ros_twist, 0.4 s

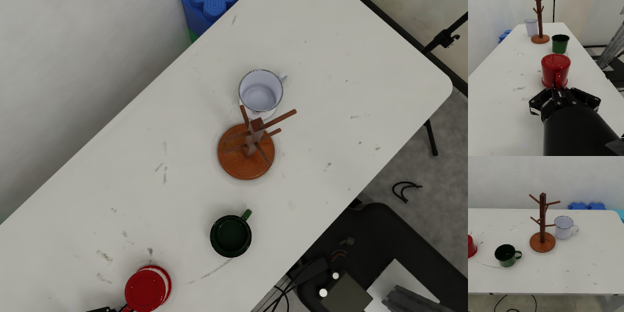R 347 392 43, 26 -81 -52, -95 -30 -1, 14. Camera 433 70 914, 13 -7 -99, -47 -88 0

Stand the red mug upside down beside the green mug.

twist: {linear: {x: -0.005, y: 0.015, z: -0.034}, angular: {x: 0.00, y: 0.00, z: 0.00}}
gripper: {position: 0.000}
